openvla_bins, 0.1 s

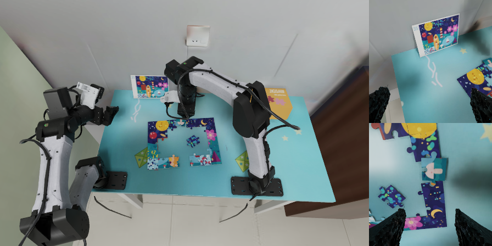R 9 -48 863, -2 51 86, 9 -86 51, 58. L -295 -68 761, 35 -36 86, 90 37 -22, 94. Camera 826, 1 -50 -87

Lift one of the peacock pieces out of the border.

125 132 136 128 129 131 161 128 128 128 128 128 128 255
